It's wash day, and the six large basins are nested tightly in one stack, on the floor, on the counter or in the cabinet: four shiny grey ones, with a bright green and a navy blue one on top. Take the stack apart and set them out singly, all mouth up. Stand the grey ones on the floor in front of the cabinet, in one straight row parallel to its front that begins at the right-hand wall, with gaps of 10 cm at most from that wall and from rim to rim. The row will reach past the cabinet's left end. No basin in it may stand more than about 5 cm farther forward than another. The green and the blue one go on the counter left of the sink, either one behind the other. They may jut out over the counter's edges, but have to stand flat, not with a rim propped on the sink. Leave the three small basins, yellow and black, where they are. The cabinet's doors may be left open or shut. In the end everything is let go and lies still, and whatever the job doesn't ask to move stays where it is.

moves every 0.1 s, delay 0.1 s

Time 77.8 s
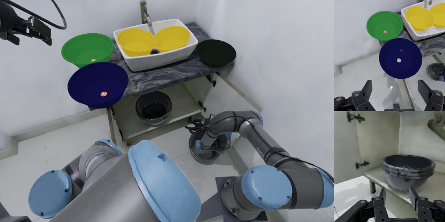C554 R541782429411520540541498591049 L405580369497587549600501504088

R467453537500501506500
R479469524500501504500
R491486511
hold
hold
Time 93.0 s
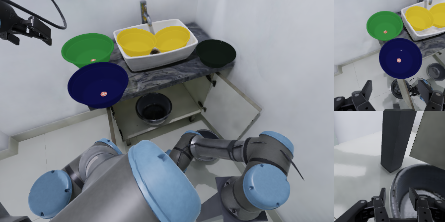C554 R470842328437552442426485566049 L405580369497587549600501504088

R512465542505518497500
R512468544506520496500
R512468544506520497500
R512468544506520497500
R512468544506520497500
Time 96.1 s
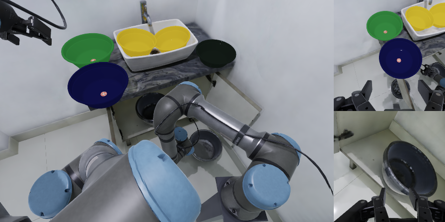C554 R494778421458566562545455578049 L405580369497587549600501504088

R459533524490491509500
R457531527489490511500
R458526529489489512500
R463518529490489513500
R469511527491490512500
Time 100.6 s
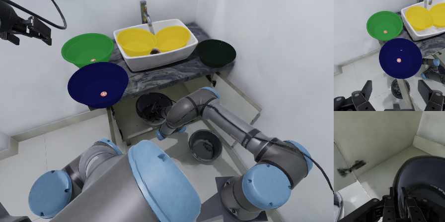C554 R468785443426562526531496595017 L405580369497587549600501504088

R500483504
R500491503
R499496502
R499496502
R499496502
R499496502
R499496502
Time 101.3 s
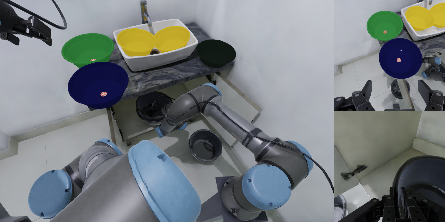C554 R468781444425562525531499595017 L405580369497587549600501504088

R499498502
hold
hold
hold
hold
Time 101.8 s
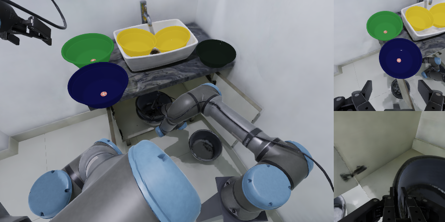C554 R468781445425561525531498595017 L405580369497587549600501504088

R500488497500501502490
R499476494501501505490
R498466492502502507490
R497465493502502507490
R498466492501503507490
R498465492501502507490
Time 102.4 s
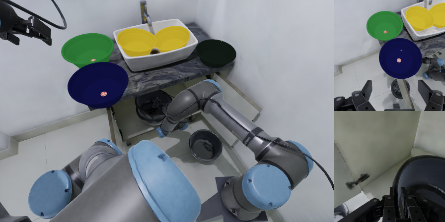C554 R467768442421554529534500594017 L405580369497587549600501504088

R501466484498502506490
R504465477495502505490
R506466469492502505490
R507466468491502504490
R507468466491502504490
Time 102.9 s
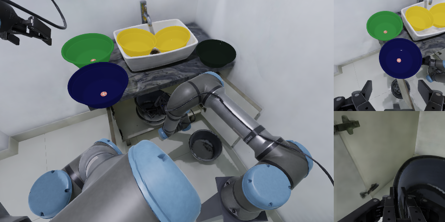C554 R470753431418550527537510592017 L405580369497587549600501504088

R507467467491502504490
R507468467491502504490
R508467467490501504490
R508467467490501504490
R508467466490501504490
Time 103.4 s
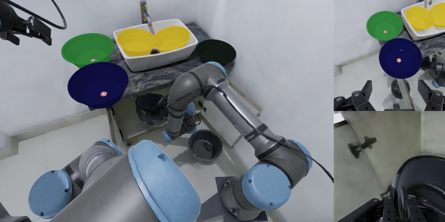C554 R474739415415549521538527588017 L405580369497587549600501504088

R505479479494501502490
R501490491
hold
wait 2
R506504491500498499490
R524516465499493497490
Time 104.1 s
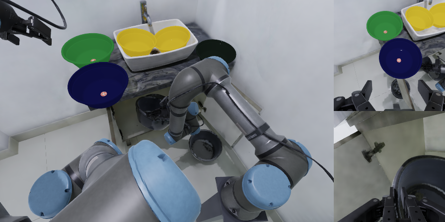C554 R475734410415549519538532587017 L405580369497587549600501504088

R546526431497486494490
R561527405495482493490
R563517398495481495490
R554506408495484498490
R536500437496489500490
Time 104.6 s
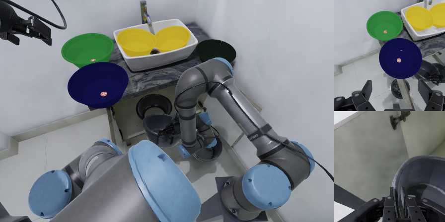C554 R500742372417555495518535592017 L405580369497587549600501504088

R516499471498495500490
R504500493
R501501499
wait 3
R501506500
R502521502502498500490
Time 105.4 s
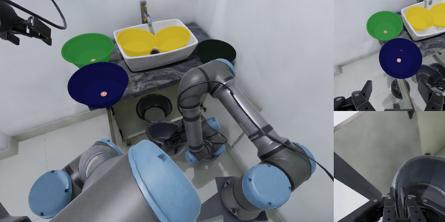C554 R504742365417555490514537592017 L405580369497587549600501504088

R503544505504495500490
R506566506507492499490
R509584505509491499490
R514596501511489499490
R518606495511488500490
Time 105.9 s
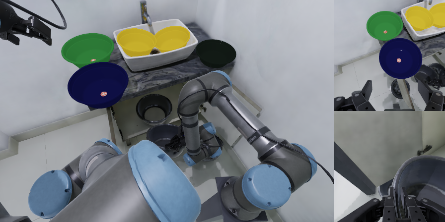C554 R507772367419557487503526597017 L405580369497587549600501504088

R523609487511487500490
R526609479511487500490
R528603472511487501490
R528594468510488501490
R527581466509489502490
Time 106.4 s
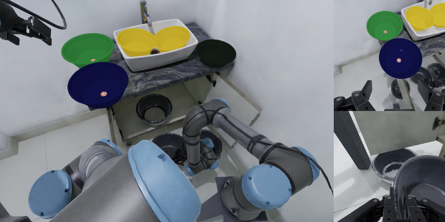C554 R518820358422559481482508598017 L405580369497587549600501504088

R523566467507491501490
R518549472505493501490
R511529482503496501490
R506513492
R502503498
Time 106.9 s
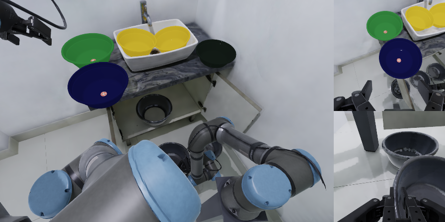C554 R525841347423560478472500596017 L405580369497587549600501504088

hold
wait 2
R500506499502500501490
R500512499504500501490
R500516499505500501490
R500516499505500501490
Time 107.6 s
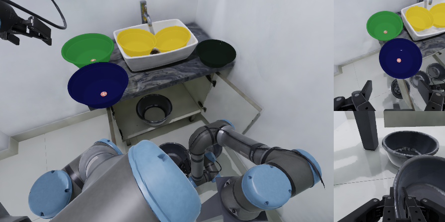C554 R526844347422560480472496596017 L405580369497587549600501504088

R500514499505500501490
R501513499505500501490
R501511499504500501490
R500511499504500501490
R500510500504500501490
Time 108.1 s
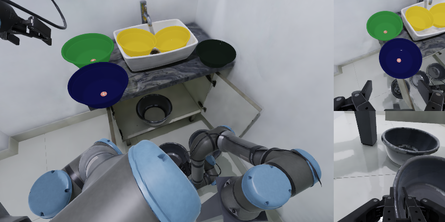C554 R526850347421559484472488595017 L405580369497587549600501504088

R500511500504500501490
R500511500504500501490
R500511499504500501490
R500507499
R500503499
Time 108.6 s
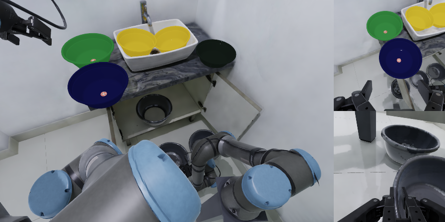C554 R526854347420559488472482595017 L405580369497587549600501504088

R501501500500500500532
R500501500500500500532
R500501500500500500532
R500500499500500500522
R506487500500500500510
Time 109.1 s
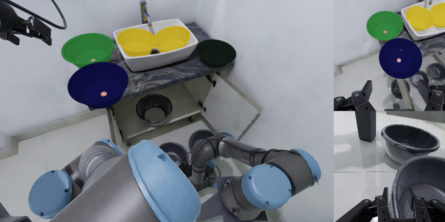C554 R526854347420559488472482594049 L405580369497587549600501504088

R511475501
R520457504499501499500
R526449505499503498500
R533443505498505495500
R535445505498506494500
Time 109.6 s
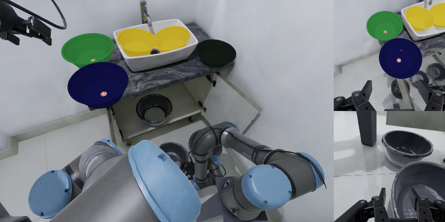C554 R535836347421561489475485596049 L405580369497587549600501504088

R536447506497506493500
R537447506497506493500
R537447505497507493500
R537447504497507493500
R537447504497507493500
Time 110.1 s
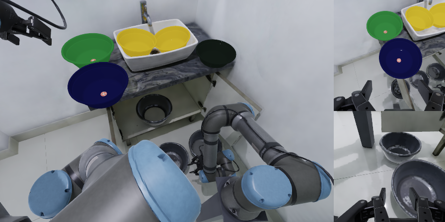C554 R552812349428569494484492598049 L405580369497587549600501504088

R537447505497506493500
R537447505497506493500
R537447505497506493500
R537447504497507493500
R537447504497507493500
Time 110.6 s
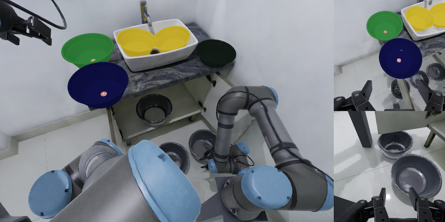C554 R569787351435576497493499600049 L405580369497587549600501504088

R537447504497507493500
R538446504497506493500
R538446503497506494500
R538447503498506494500
R539448503498507495500
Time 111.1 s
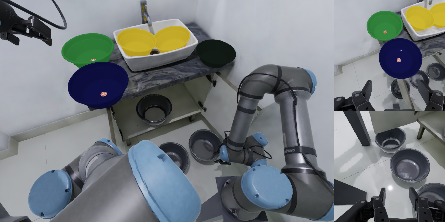C554 R586763352443582499504504600049 L405580369497587549600501504088

R540448502499508495500
R542449501501508498500
R542451499503509500500
R546454497506510504500
R547456494509511507500
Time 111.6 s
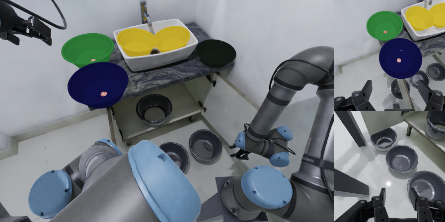C554 R605740353445583508518502598049 L405580369497587549600501504088

R531473496507507506500
R513489499503502502500
hold
hold
hold
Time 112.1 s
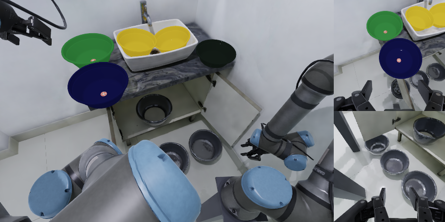C554 R613733351442580516523497597049 L405580369497587549600501504088

hold
L500501501499501500500
L500506505497503501500
L501512511493506501500
L502519518490510502500
L505526525486514504500
L509534531484517506500
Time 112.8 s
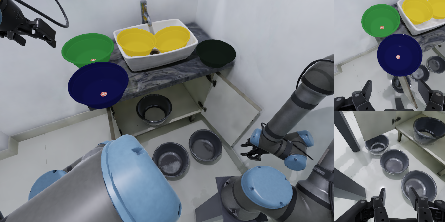C554 R613733351442580516523497597049 L406586375500592538600503493088

L516541538481520508500
L523549544480523510500
L533556549478526512500
L545563552478529515500
L557570552479531518500
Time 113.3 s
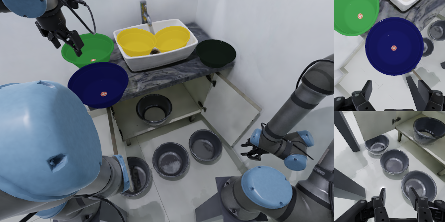C554 R613733351442580516523497597049 L418610395492599507588510454088

L570576549480533520500
L581580544482534522500
L592583536483536523500
L600586526486537524500
L604586514488536525500
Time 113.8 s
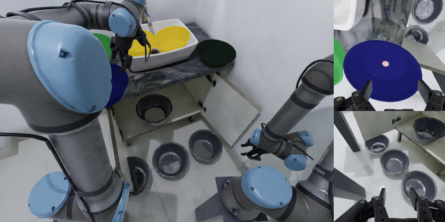C554 R613733351442580516523497597049 L456646414457590493545515412088

L604584502491535524500
L601580492492533523500
L594576483494532521500
L584569477496529519500
L572560473498525517500
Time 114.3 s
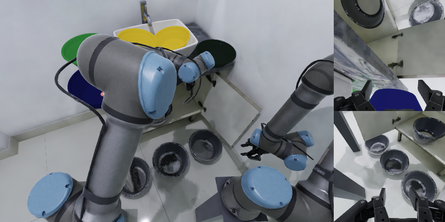C554 R613733351442580516523497597049 L500683410429569515489510401088

L558548475499520514500
L542536479500515510500
L525522486500509506500
L511510494500504502500
L503503498
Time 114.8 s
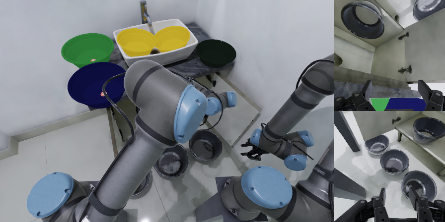C554 R613733351442580516523497597049 L518697402424558530467506406088

hold
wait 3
L500504504
L498518516
L495539533
L488560549501500499500
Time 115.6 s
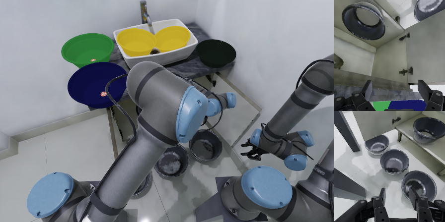C554 R613733351442580516523497597049 L518704407425558531466506406088

L481577558
L470591562502500500500
L459601561502500501500
L448606554503499501500
L439607544503499501500
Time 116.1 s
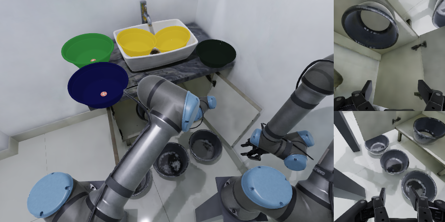C554 R613733351442580516523497597049 L503744434425558532467509406088

L433604531503498502500
L431596519503498503500
L434584507502498503500
L442570499502499503500
L454553494
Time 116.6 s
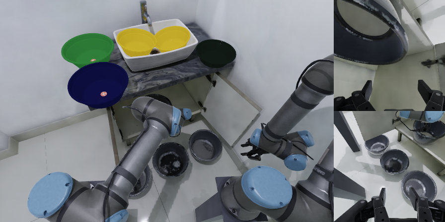C554 R613733351442580516523497597049 L474786443422554533469513406088

L471532494
L487514497
L496504499
hold
L499502499
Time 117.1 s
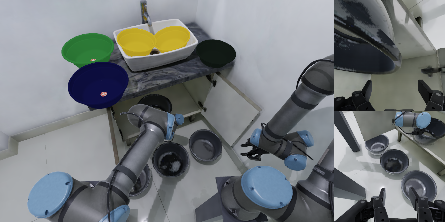C554 R613733351442580516523497597049 L467794441422553533469513406088

hold
hold
hold
hold
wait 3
L499503500500499500460
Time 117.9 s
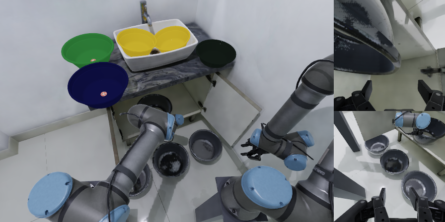C554 R613733351442580516523497597049 L467794441422553533469513406088

L500507500500499500460
L500510500500499500460
L500511500500500500467
L500510500500500500484
L501510500500500500490
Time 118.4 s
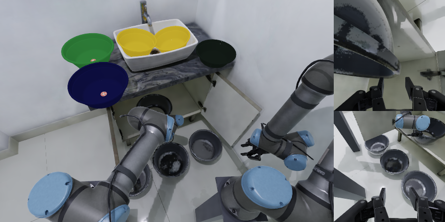C554 R613733351442580516523497597049 L467798441422553533470513406035

L501510500
L501511500
L501507500500501500465
L501503500500501500465
L501499500500500500467
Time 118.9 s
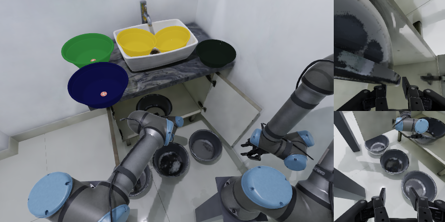C554 R613733351442580516523497597049 L467802442422553533469513406017

L500500499500500501483
L500500499500500500483
L501500500500500500483
hold
hold
